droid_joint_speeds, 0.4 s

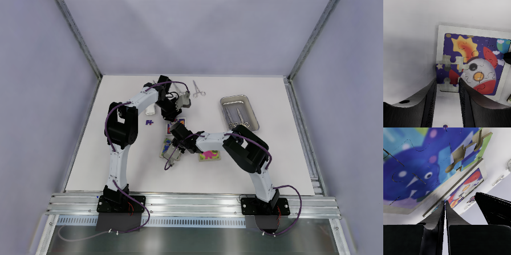R joints 54 119 70 -2 9 -99, 343 71 14, 49 41 -77, 34 73 60, 0. L joints -19 128 102 -49 25 59, 433 111 33, 8 -48 -87, -99 -16 0, 29. Camera -176 0 942, 52 1 -86, 2 -100 0

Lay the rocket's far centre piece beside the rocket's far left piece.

[0.00, 0.00, 0.00, 0.00, 0.00, 0.00, 1.00, 0.00, -0.02, -0.02, 0.02, 0.00, -0.02, 0.79]
